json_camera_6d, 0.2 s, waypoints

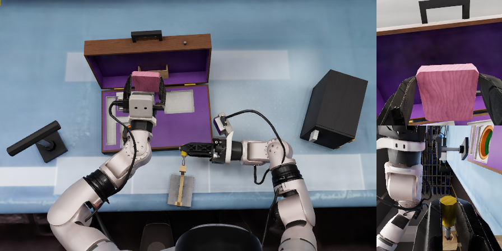R -9 55 848, -100 -5 4, 3 23 97, 13. L -100 -104 843, 4 -92 40, 100 5 2, 66. Camera 940, 0 -27 -96
{"right": {"position": [-0.009, 0.055, 0.848], "rotation": [0.063, -0.972, 0.225, 0.030, 0.227, 0.973], "gripper": 0.013}, "left": {"position": [-0.100, -0.104, 0.843], "rotation": [0.036, -0.396, -0.918, 0.999, 0.049, 0.018], "gripper": 0.066}}

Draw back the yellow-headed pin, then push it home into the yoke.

{"right": {"position": [-0.009, 0.055, 0.847], "rotation": [0.064, -0.972, 0.225, 0.030, 0.227, 0.973], "gripper": 0.000}, "left": {"position": [-0.093, -0.118, 0.834], "rotation": [0.009, -0.356, -0.934, 1.000, -0.015, 0.016], "gripper": 0.024}}
